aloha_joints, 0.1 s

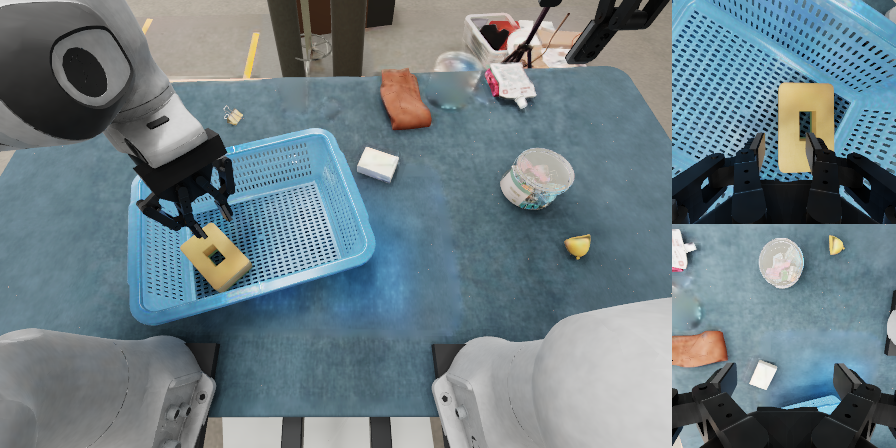R joints -1 -41 1 -153 0 114 45, 336 -252 318, 2 -1 -100, -100 0 -2, 85. L joints -19 -17 9 -173 -11 142 86, 235 178 88, -26 -11 -96, -72 68 11, 38. Camera 22 -28 504, 44 2 -90, 1 -100 -2
[-0.337, -0.294, 0.155, -3.017, -0.192, 2.482, 1.508, 0.45, -0.019, -0.708, 0.017, -2.672, 0.002, 1.982, 0.780, 1.00]

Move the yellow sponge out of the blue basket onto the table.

[-0.389, -0.198, 0.168, -3.042, -0.280, 2.608, 1.568, 0.45, -0.019, -0.708, 0.017, -2.672, 0.002, 1.982, 0.780, 1.00]
